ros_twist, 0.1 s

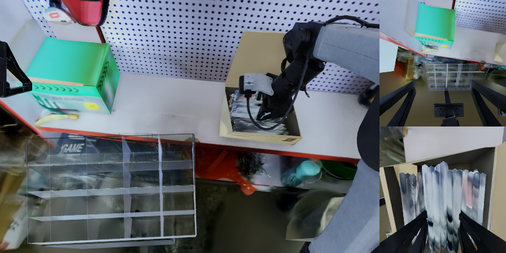R 394 -223 64, 6 26 -96, 99 -16 1, 49. L 279 275 312, 45 0 -89, 1 -100 1, 98. Camera 56 -3 550, 51 -4 -86, -5 -100 2

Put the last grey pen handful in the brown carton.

right_twist: {linear: {x: 0.000, y: 0.000, z: 0.000}, angular: {x: 0.00, y: 0.00, z: 0.00}}
right_gripper: {position: 0.044}
left_twist: {linear: {x: 0.000, y: 0.000, z: 0.000}, angular: {x: 0.00, y: 0.00, z: 0.00}}
left_gripper: {position: 0.098}
